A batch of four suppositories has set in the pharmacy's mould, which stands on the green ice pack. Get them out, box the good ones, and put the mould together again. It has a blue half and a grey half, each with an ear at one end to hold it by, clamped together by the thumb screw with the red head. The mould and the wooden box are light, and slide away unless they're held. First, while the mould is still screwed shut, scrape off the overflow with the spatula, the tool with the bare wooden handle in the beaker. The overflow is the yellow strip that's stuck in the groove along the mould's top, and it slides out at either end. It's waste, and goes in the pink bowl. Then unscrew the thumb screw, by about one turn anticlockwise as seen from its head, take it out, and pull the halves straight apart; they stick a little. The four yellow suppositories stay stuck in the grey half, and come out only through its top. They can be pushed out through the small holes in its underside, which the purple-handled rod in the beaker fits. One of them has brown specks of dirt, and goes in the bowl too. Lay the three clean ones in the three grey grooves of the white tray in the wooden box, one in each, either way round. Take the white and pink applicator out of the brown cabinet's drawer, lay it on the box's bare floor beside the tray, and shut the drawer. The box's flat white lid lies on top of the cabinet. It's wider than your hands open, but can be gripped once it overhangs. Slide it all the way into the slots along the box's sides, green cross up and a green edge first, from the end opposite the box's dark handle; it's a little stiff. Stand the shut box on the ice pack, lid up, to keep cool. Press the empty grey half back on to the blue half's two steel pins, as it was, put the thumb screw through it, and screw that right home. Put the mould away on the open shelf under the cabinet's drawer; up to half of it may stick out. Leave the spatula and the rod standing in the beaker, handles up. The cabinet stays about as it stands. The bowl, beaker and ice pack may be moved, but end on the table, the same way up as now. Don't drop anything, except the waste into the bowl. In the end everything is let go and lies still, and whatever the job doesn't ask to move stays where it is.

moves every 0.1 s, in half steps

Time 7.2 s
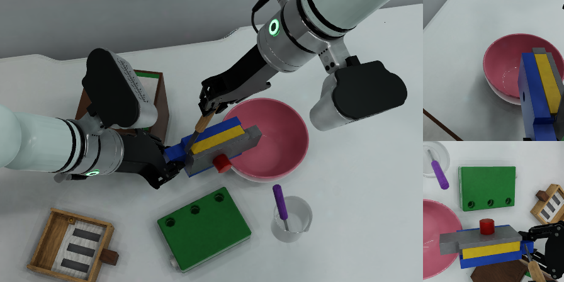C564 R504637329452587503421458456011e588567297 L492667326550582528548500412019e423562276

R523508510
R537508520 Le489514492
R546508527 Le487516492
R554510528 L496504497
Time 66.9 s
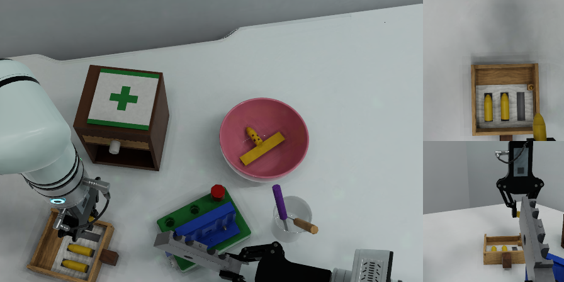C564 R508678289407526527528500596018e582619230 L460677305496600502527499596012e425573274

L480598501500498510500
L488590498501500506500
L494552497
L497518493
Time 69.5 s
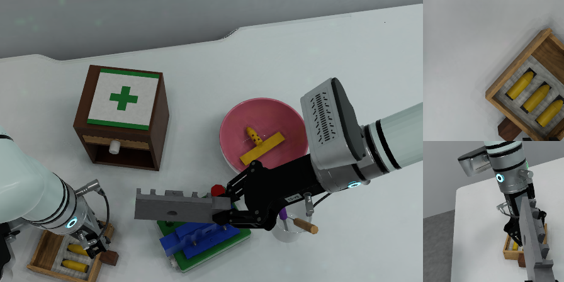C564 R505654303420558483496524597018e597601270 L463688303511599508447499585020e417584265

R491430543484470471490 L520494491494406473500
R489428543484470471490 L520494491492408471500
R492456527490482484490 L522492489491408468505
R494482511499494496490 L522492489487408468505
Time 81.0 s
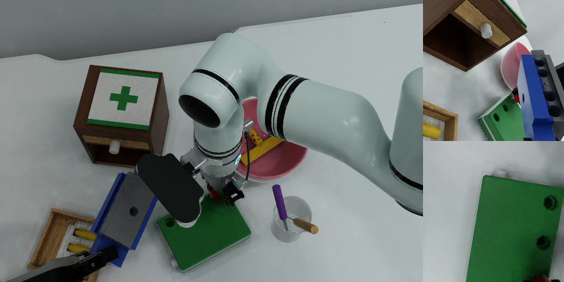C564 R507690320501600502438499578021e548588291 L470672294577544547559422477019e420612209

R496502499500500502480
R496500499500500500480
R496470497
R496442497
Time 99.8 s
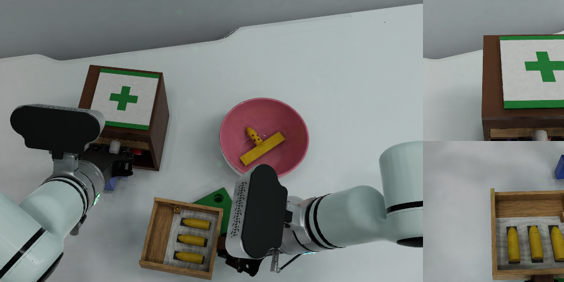C564 R509680297451586510519500598018e597584286 L467677334509577563599499486023e427612239

L503502507500500500471e492492511
L502498500502500500483
L500498500502500500487
L500498500500500500487
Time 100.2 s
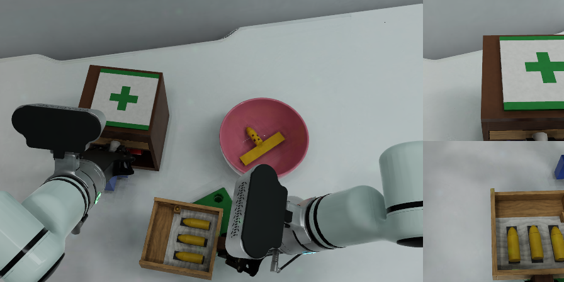C564 R509680297451586510519500598018e597584286 L468677334509577564599500486014e426611240

L500498502500500500487
L497498479
L494500457
L492500444
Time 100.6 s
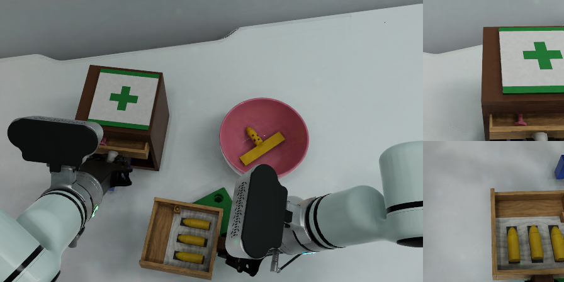C564 R509680297451586510519500598018e597584286 L467677329509577564599500486014e425612236

L492498448
L494498457
L495498467e483496477
L496498475e484494483
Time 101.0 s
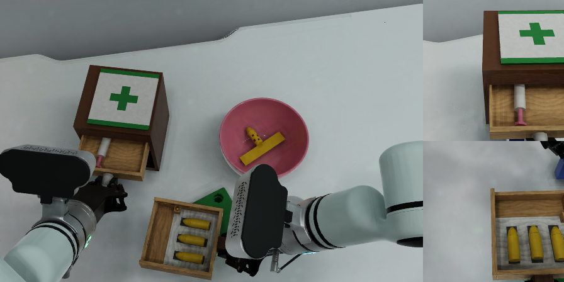C564 R509680297451586510519500598018e597584286 L466677320509577563599499486014e422613229

L497498479
L496498483
L498498486
L498498486
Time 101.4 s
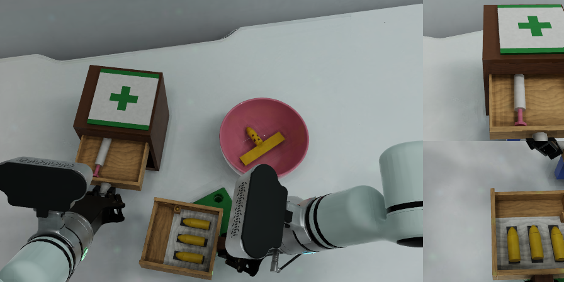C564 R509680297451586510519500598018e597584286 L465677317509577563599500486014e421612226

L498498486
L498498486
L499498492
hold
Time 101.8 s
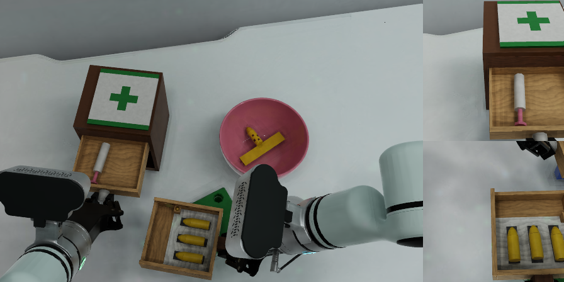C564 R509680297451586510519500598018e597584286 L465677315509577563599500486014e420613224

hold
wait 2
L500500502500500500514
L500500502500500500509
L500500502500500500507
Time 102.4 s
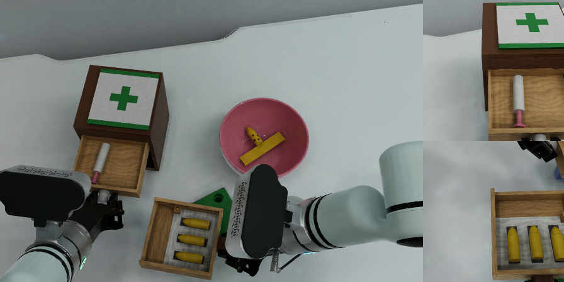C564 R509680297451586510519500598018e597584286 L465677315509576564599500486022e420612224

hold
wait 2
L496484485
L496468471
L495466493483502504500
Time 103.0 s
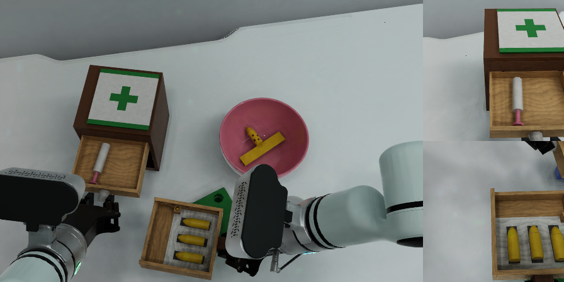C564 R509680297451586510519500598018e597584286 L464673312509578561599499487022e419611226

L493474519469506507500
L500466557462510508500
L501476563456510510500
L502472569456510508500
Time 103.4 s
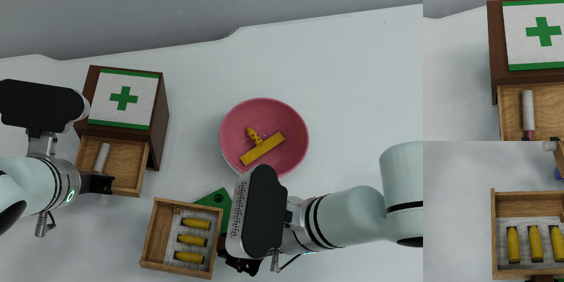C564 R509680297451586510519500598018e597584286 L462669321506593535598501481022e421601252

L502472567454510507500
L504480543475504504500
L507486517
L503502496
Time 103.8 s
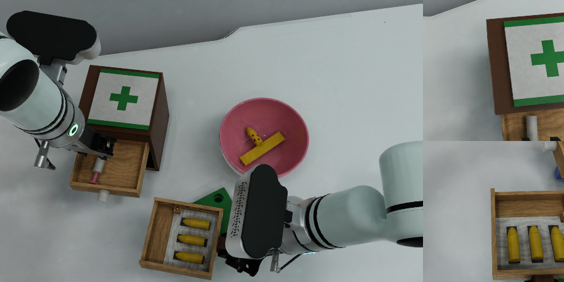C564 R509680297451586510519500598018e597584286 L463666328505598521598500478022e429591268

L501502496
L501502496
L501502496
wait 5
L501522504
L503546509
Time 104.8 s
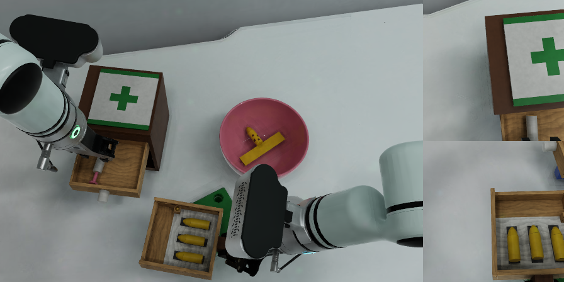C564 R509680297451586510519500598018e597584286 L463669328505598521598500478022e429592268

L501546508
L501536508
L501518506500500500478
L500506502500500500478
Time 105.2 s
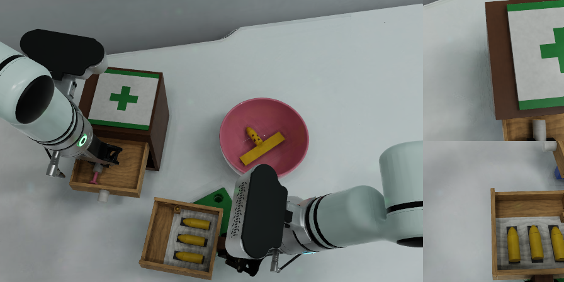C564 R509680297451586510519500598018e597584286 L463675329505598520598500479011e432593267

L501498504502502500489
L501498504502502500490
L499500504500500500490
L497500504500500500490
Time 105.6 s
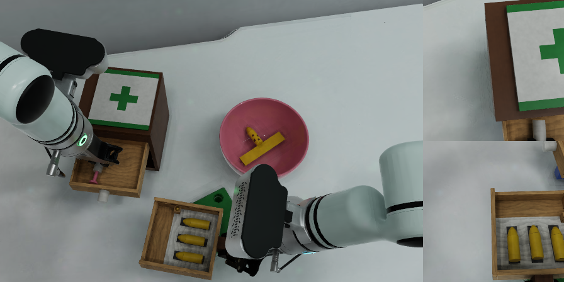C564 R509680297451586510519500598018e597584286 L463675329505598520598500478011e432593267

L502488502
L502478502
L509460481
L518446460
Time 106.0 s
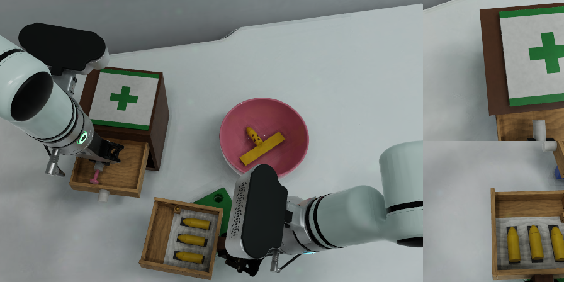C564 R509680297451586510519500598018e597584286 L465669327505598521598499478011e431593267

L546468438500500500490
L566494425500498502490
L584508414498500500490
L585508418
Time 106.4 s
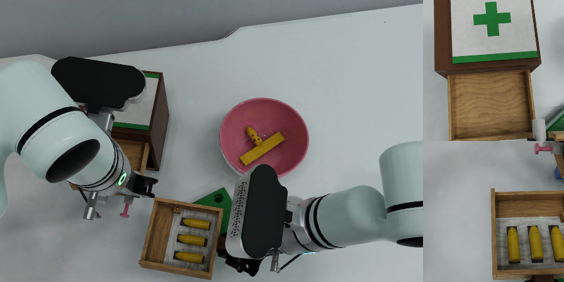C564 R509680297451586510519500598018e597584286 L478667312505598521598500481011e433598264

L567524433500500500490
L554540448
L527528472e510506498
L512510490e499494506
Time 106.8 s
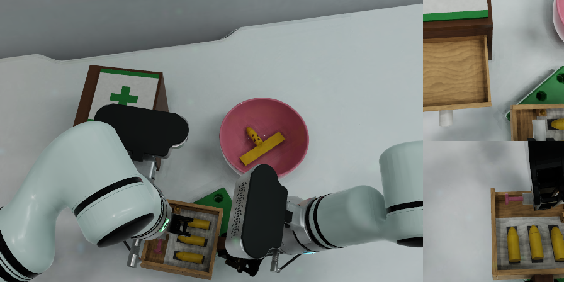C564 R509680297451586510519500598018e597584286 L488672303505598521598499481011e438602262

L495498505
hold
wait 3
L498520498502498500490
L498540498504498501490
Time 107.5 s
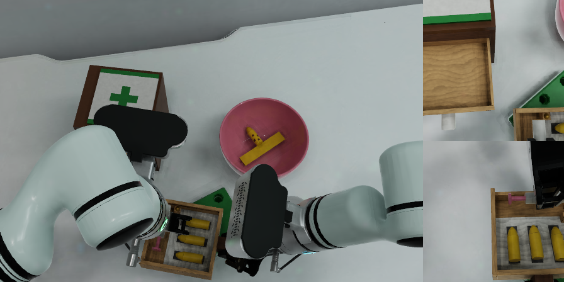C564 R509680297451586510519500598018e597584286 L487675304504597522598500481011e437602262

L499536494
L501522496e495494505
L502510500500498500514e494488511
Re503510492 L497502504502500502507
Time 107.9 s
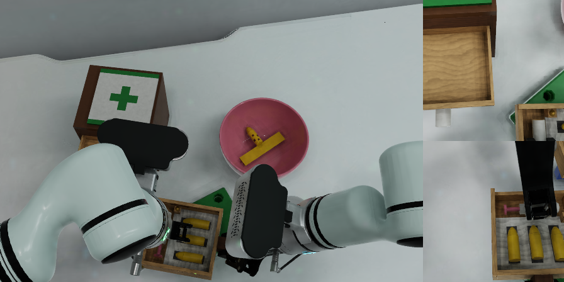C564 R509680297451586510519499598018e597584286 L487679303504597523598500482016e437602261

Re503510492 L500500502502500500505
hold
hold
hold
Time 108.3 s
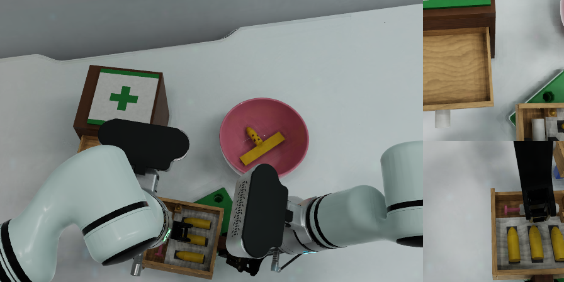C564 R509680297451586510519500598018e598585285 L487679303504597523598500481018e436602261

L498474500
L500448500
L461456516519498497500
L423480527537496494500
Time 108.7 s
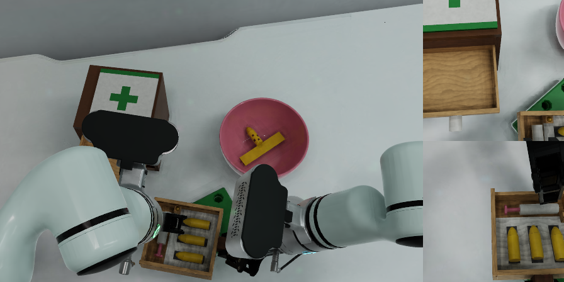C564 R509680297451586510519500598018e598585285 L483671305506594532598500482018e431601259

L389502526544492492505
L387504527546492491505e382506371
Re503510492 L422524537531494495505
Re503512490 L461544545514496498500
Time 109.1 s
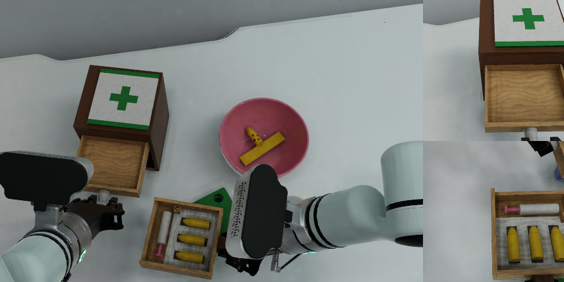C564 R509680297451586510519499598018e598586285 L465674313508582556599500487023e413603242

L498528564
L511510576
L521492590
L519494588
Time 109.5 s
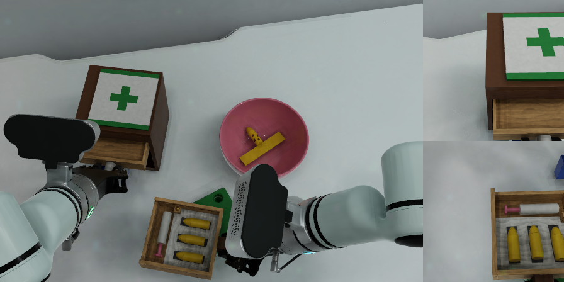C564 R509680297451586510519500598018e598586284 L466677328507582557599500487023e417601249

L515494561
L513494536
L507498517
L506498511
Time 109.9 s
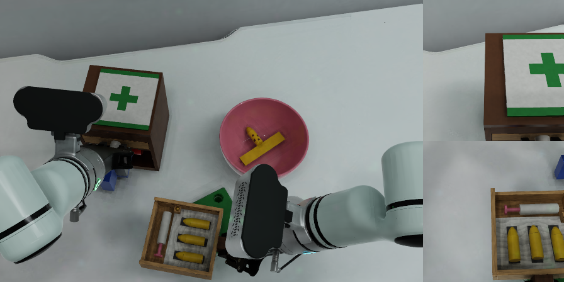C564 R509680297451586510519500598018e598584285 L467677335508582557599500487024e420599254

R515462519490496499490 L503478490
R533422537483492495490 L502456476
R542400571489490494490e505376537 L497446479502524516500
R542402567486488496490e511422510 L494444487503546533500
